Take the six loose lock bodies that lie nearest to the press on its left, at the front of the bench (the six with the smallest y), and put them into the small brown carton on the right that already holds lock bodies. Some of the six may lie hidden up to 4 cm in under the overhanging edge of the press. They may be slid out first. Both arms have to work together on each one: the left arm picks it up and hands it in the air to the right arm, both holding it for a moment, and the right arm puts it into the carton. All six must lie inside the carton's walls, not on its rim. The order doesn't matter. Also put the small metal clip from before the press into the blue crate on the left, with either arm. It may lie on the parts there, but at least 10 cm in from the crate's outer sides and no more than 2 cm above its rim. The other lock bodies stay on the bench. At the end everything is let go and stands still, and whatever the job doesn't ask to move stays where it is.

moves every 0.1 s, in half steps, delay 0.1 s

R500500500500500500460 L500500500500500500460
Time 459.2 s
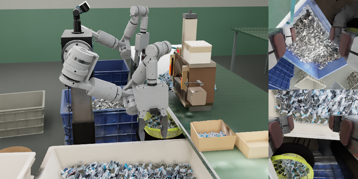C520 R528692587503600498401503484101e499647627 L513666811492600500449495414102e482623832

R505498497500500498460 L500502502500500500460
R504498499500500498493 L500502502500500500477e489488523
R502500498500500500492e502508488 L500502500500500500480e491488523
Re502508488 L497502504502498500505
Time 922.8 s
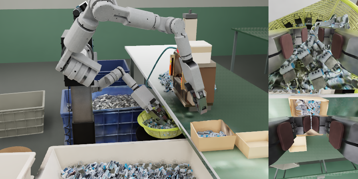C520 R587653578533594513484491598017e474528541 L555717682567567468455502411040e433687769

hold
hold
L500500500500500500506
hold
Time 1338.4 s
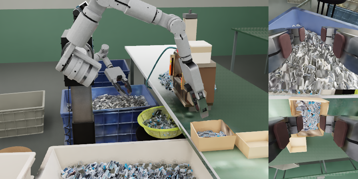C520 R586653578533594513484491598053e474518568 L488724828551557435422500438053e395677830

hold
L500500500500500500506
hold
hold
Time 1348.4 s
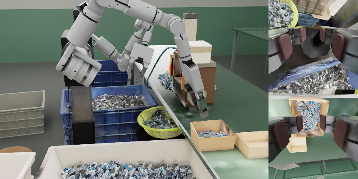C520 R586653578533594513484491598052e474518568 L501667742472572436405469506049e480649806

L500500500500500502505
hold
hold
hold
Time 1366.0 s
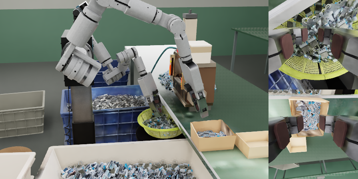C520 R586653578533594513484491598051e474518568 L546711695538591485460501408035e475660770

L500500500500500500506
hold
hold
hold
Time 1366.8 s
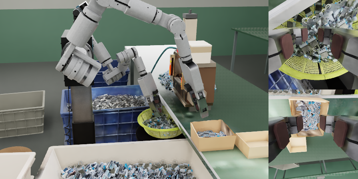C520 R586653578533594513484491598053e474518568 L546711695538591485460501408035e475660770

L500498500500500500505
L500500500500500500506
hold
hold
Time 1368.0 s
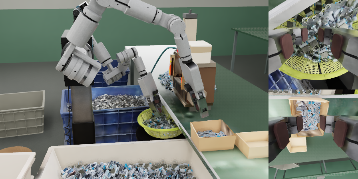C520 R586653578533594513484491598053e474518568 L546711695538591485460501408036e475660770

L500502498500500500484
L500504500500500500486
L500514500
L500524498
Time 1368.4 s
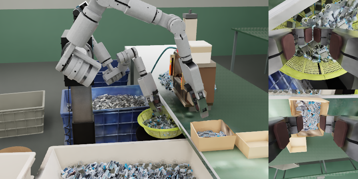C520 R586653578533594513484491598052e474518568 L546711694538591485460501408018e475660770

L500522498
L502518500
L502516500e485514492
L500514500e483514489
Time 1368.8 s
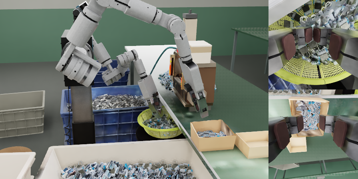C520 R586653578533594513484491598051e474518568 L546715694538591485460501408017e474662771

L498512500
L498512500
L500510500
L500508500
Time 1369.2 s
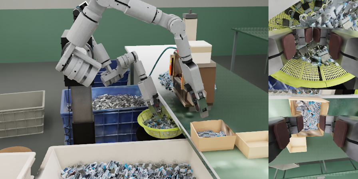C520 R586653578533594513484491598053e474518568 L546717694538591484460501408017e472664770

L500506500
L505504497e492504487
L509502491e495500481
L508502485
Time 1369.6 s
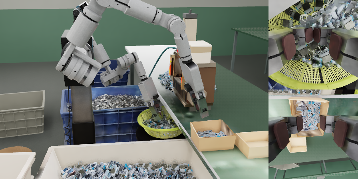C520 R586653578533594513484491598052e474518568 L547718694539591485460502408017e471665769

L508500485
L506500485
L504502484
L501496492
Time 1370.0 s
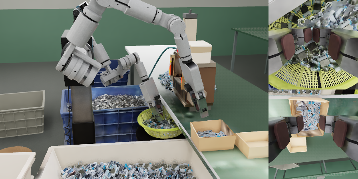C520 R586653578533594513484491598051e474518568 L549719691539591485460502408017e471663767

L500488498
L496482499
L494478497
L490476497500500500521
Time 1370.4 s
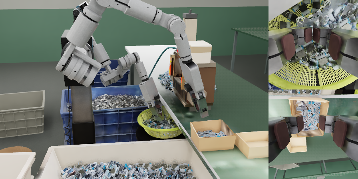C520 R586653578533594513484491598052e474518568 L548718691537592486460502408017e472663765

L490474501500500500521
L490476501500500500505
L488474498
L492480499
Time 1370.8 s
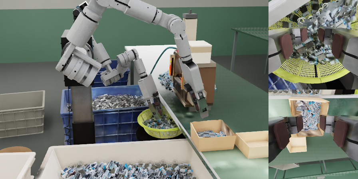C520 R586653578533594513484491598053e474518568 L545712691537592486460502408038e473661764

L492480501e511490508
L488478502500500500507e513488510
L488474500
L487476504
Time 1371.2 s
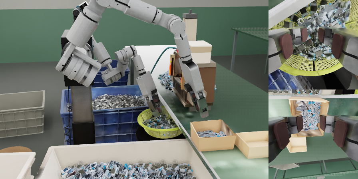C520 R586653578533594513484491598052e474518568 L543707691537592485460502408038e474659764

L488476502
L490478501498500500506
L493476503
L495474505e517482507
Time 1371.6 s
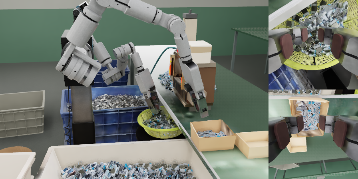C520 R586653578533594513484491598052e474518568 L541703692537592485460502408039e475658763

L497472506e521476509
L499470508500500498507
L499472508
L499476504
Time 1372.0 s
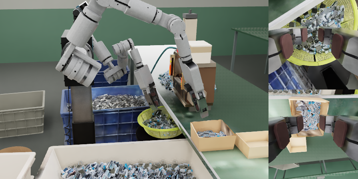C520 R586653578533594513484491598053e474518568 L540697694538591485460502408037e478655764

L500486502e512486504
L500496500500500500506e509490507
hold
hold
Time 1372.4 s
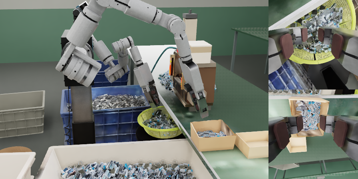C520 R586653578533594513484491598053e474518568 L539694694538591485460501408037e480653764

hold
L500500500500500500507
hold
hold
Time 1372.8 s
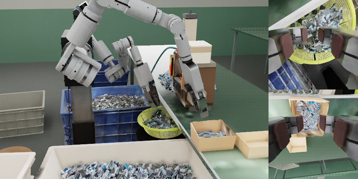C520 R586653578533594513484491598051e474518568 L539694694538591485460501408038e480653764

hold
L500500500500500500508
hold
hold
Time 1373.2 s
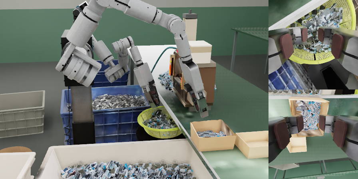C520 R586653578533594513484491598052e474518568 L539694694538591485460501408036e480653764

hold
L500500498500500500507
hold
hold
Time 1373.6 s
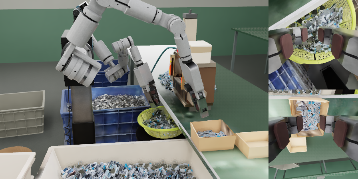C520 R586653578533594513484491598053e474518568 L539694694538591485460501408037e480653764

hold
L500500500500500500506
hold
hold
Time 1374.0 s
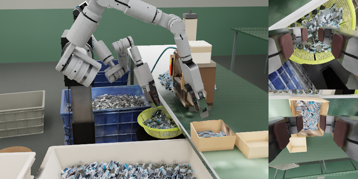C520 R586653578533594513484491598052e474518568 L539694694538591485460501408036e480653764

L500500500500500500505
L500500500500500500505
hold
hold
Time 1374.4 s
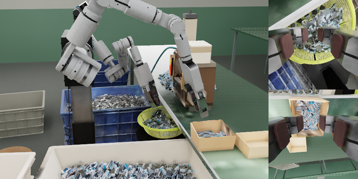C520 R586653578533594513484491598051e474518568 L539694694538591485460501408034e480653764

L500500500500500500507
hold
hold
hold
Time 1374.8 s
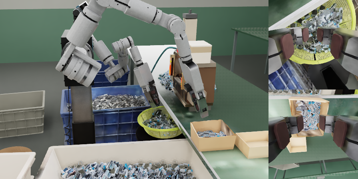C520 R586653578533594513484491598052e474518568 L539694694538591485460501408033e480653764

L500500500500500500506
hold
hold
hold
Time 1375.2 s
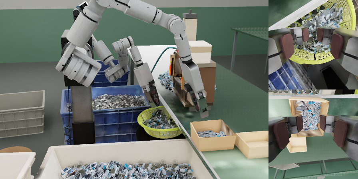C520 R586653578533594513484491598053e474518568 L539694694538591485460501408033e480653764

L500500500500500500507
hold
hold
hold
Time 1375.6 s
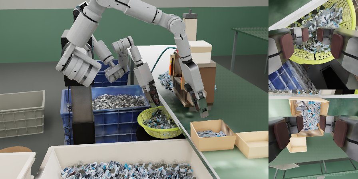C520 R586653578533594513484491598052e474518568 L539694694538591485460501408033e480653764

L498500500500500500507
hold
hold
hold
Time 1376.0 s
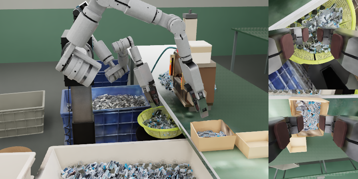C520 R586653578533594513484491598052e474518568 L539694694538591485460501408033e480653764

L500500500500500500508
hold
hold
L500500500500500500507
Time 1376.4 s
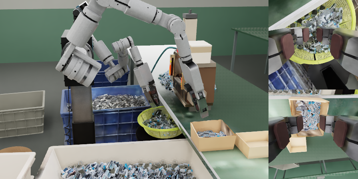C520 R586653578533594513484491598053e474518568 L539694694538591485460501408035e480653764

hold
hold
hold
L500500502500500500507
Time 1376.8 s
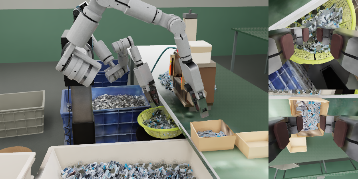C520 R586653578533594513484491598052e474518568 L539694694538591485460501408035e480653764

hold
hold
hold
L500500500500500500505
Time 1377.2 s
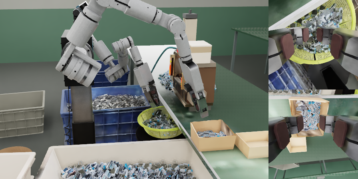C520 R586653578533594513484491598051e474518568 L539694694538591485460501408034e480653764

L500500500500500500505
hold
hold
L500500500500500500506
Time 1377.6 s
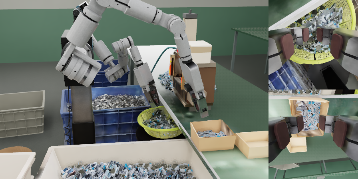C520 R586653578533594513484491598052e474518568 L539694694538591485460501408034e480653764

L500500500500500500505
hold
hold
L500500500500500500506
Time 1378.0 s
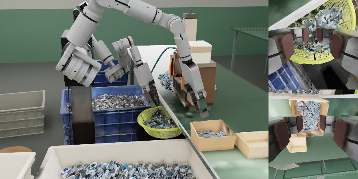C520 R586653578533594513484491598053e474518568 L539694694538591485460501408035e480653764

hold
hold
hold
L500502500500500500505
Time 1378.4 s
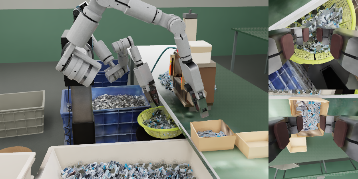C520 R586653578533594513484491598052e474518568 L539694694538591485460501408034e480653764

hold
hold
hold
L500500498500500500507
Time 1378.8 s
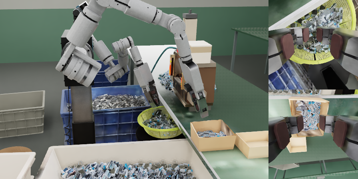C520 R586653578533594513484491598051e474518568 L539694694538591485460501408034e480653764

L500500498500500500505
hold
hold
L500500500500500500507
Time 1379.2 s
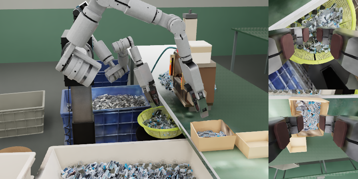C520 R586653578533594513484491598052e474518568 L539694694538591485460501408035e480653764

hold
hold
hold
L500500500500500500507
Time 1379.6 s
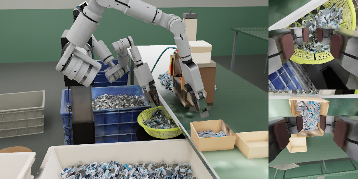C520 R586653578533594513484491598053e474518568 L539694694538591485460501408035e480653764

hold
hold
hold
L500500500500500500508
